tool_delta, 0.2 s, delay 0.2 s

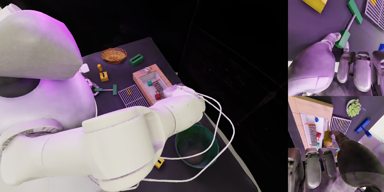R 117 666 363, 11 99 4, -2 4 -100, 19, tips -46 -82 197, -43 -108 195, -26 -77 97, -6 -79 92, 12 -86 83. L -298 876 589, 83 55 8, 9 1 -100, 18, tips -44 83 193, -43 112 194, -27 81 94, -5 83 90, 13 89 80. Camera 891, 0 85 53, 100 0 0

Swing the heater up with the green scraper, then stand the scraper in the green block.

R500500500500500500481t500500500 L506500496500500500482
